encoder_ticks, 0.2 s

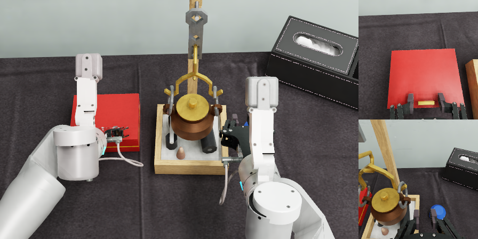R joints 20 22 -38 -111 53 37 -56, 537 -98 170, 90 4 -44, 4 -100 0, 20. L joints -38 26 43 -86 -81 44 53, 577 173 66, 64 3 -77, 4 -100 0, 44. Camera 89 13 838, 56 0 -83, 1 -100 0
2278,2303,1611,787,2650,2463,1415,20,1615,2348,2542,1075,1131,2546,2652,44

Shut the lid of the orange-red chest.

2278,2303,1611,787,2650,2463,1415,20,1646,2376,2530,998,1127,2536,2680,45
